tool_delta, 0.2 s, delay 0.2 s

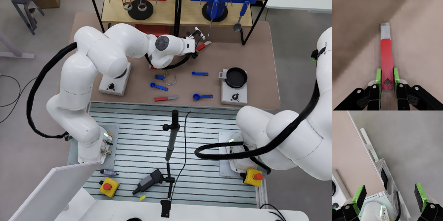R 711 881 569, 10 97 24, 92 0 -40, 87. L 176 1113 806, 56 72 41, 60 0 -80, 22. Camera 1130, 1 93 36, 100 -1 0

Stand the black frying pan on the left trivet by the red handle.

R500500500500500500500 L484542402509494495478
